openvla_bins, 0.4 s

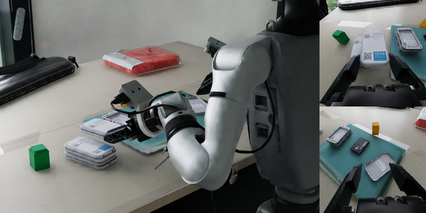R 107 -47 1429, -77 50 39, 24 -34 91, 63. L -87 56 1202, -71 27 65, 59 -28 76, 60. Camera 550, 0 -93 -37

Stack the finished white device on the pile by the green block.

128 128 128 128 128 128 197 108 142 116 128 128 128 152
